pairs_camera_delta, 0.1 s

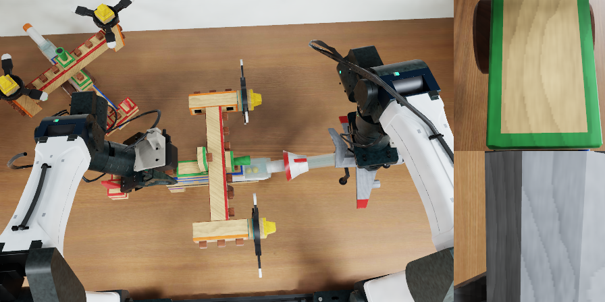R 270 9 714, 26 37 89, 6 92 -39, 34. L -114 43 745, 72 22 66, 6 93 -37, 32. Camera 893, -1 -36 -93

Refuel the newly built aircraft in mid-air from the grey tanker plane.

R: position x=+46 y=-12 z=-18 rotation rx=+2.9 ry=+4.5 rz=-0.3 grip=-34 | L: position x=-2 y=+0 z=+2 rotation rx=+0.1 ry=+0.0 rz=+0.4 grip=-32
